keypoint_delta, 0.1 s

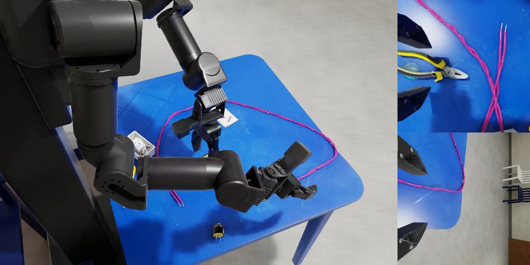R 308 882 560, 65 60 47, 55 6 -83, 83. L 17 1000 717, -7 99 -13, -59 6 81, 70. Camera 1040, 0 77 64, 100 0 0

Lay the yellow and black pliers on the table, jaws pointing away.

R476499506528505460473509522 L496521497501500496496501503
